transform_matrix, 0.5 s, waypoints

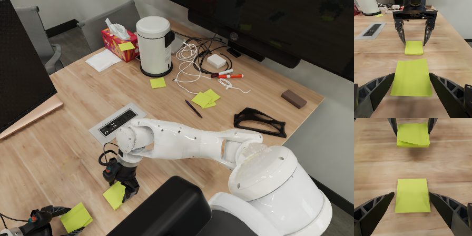R 378 -57 33, -1 48 -88, 100 1 -1, 78. L 383 106 58, 1 -74 -67, -100 0 0, 74. Camera 9 12 815, 46 -44 -77, -69 -73 0
right matrix: -0.001 1.000 -0.010 0.378 0.879 0.005 0.477 -0.057 0.477 -0.008 -0.879 0.033; gripper: 0.078
left matrix: 0.001 -1.000 0.005 0.383 -0.674 -0.004 -0.739 0.106 0.739 -0.003 -0.674 0.058; gripper: 0.074

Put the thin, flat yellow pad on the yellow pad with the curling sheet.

right matrix: 0.000 1.000 -0.001 0.380 0.912 0.000 0.411 -0.112 0.411 -0.001 -0.912 0.039; gripper: 0.080
left matrix: -0.002 -1.000 0.002 0.381 -0.626 0.000 -0.780 0.016 0.780 -0.003 -0.626 0.055; gripper: 0.068
